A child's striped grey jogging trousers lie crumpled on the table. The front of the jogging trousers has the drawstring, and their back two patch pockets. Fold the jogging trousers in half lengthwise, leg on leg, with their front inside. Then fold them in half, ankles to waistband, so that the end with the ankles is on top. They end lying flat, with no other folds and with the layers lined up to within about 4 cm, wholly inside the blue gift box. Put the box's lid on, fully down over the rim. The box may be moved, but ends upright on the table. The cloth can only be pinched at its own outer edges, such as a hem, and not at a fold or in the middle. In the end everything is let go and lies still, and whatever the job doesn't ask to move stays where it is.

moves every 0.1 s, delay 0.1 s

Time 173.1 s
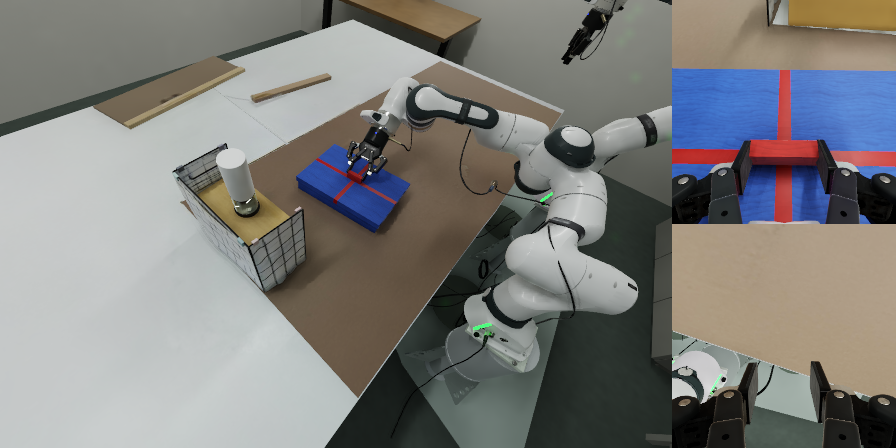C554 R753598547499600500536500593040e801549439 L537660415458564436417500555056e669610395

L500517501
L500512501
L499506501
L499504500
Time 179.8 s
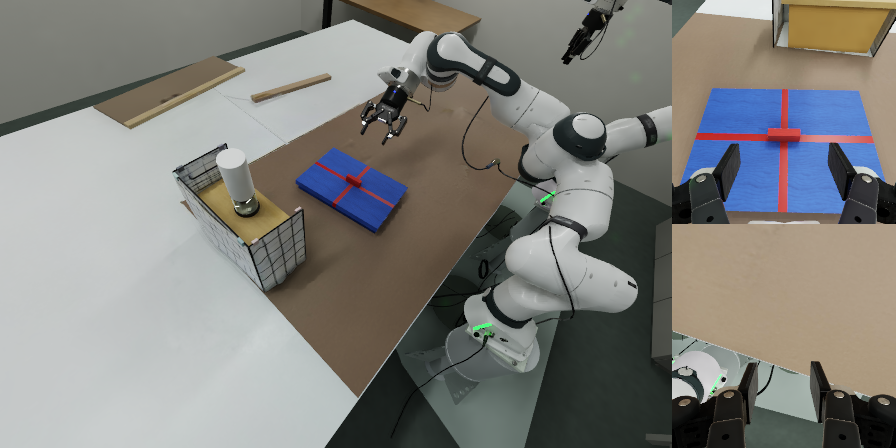C554 R753598547499600500536500593040e801549439 L547632430459564435416500554075e663598393

done
